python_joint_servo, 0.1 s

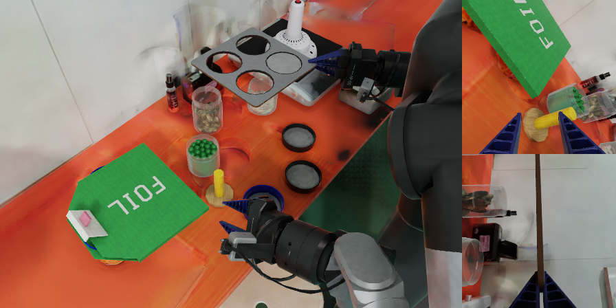R joints -1 -70 58 -107 120 51 -19, 337 -207 199, 82 57 0, -1 0 100, 6. L joints 28 46 -41 -125 -78 43 -64, 283 223 116, 94 0 -33, 26 -62 74, 40. Camera 42 528 772, 38 -51 -77, -80 -59 0
right.servo_j([-0.012, -1.214, 1.004, -1.869, 2.094, 0.897, -0.335])
right.gripper.move(0.006)
left.servo_j([0.485, 0.796, -0.716, -2.187, -1.358, 0.746, -1.119])
left.gripper.move(0.040)

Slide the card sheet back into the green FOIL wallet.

right.gripper.move(0.000)
left.servo_j([0.499, 0.752, -0.711, -2.047, -1.620, 0.787, -1.523])
left.gripper.move(0.038)
